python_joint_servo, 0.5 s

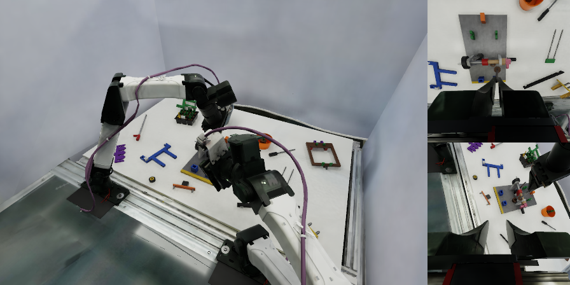R joints 50 26 37 -37 -13 -24, 120 -123 198, 38 81 -44, 92 -29 26, 43. L joints -53 116 113 -64 -22 -48, 309 -33 168, 51 -6 -86, -1 -100 6, 8. Camera -290 -340 692, 68 37 -63, 47 -88 -1
right.servo_j([0.871, 0.462, 0.643, -0.653, -0.229, -0.414])
right.gripper.move(0.043)
left.servo_j([-0.923, 2.030, 1.976, -1.125, -0.384, -0.837])
left.gripper.move(0.008)

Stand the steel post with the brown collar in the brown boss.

right.servo_j([0.856, 0.470, 0.634, -0.649, -0.250, -0.423])
right.gripper.move(0.044)
left.servo_j([-0.913, 2.047, 1.956, -1.149, -0.412, -0.838])
left.gripper.move(0.000)
